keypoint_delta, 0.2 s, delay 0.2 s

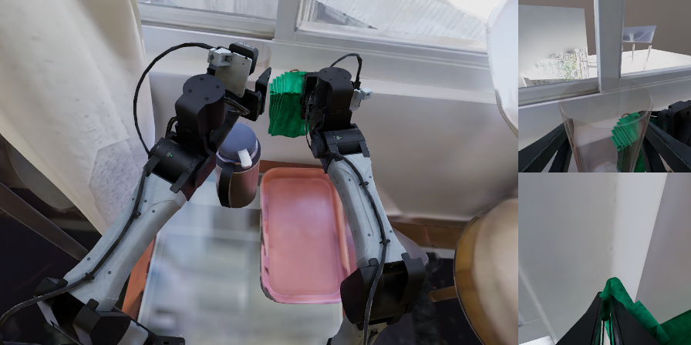R 148 566 556, -5 30 95, 1 96 -30, 9. L 9 461 471, 40 5 91, 92 0 -40, 61. Camera 922, 5 88 48, 100 -5 0

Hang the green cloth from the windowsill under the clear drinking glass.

R499498502495497500494485506 L498495496494495504505496499
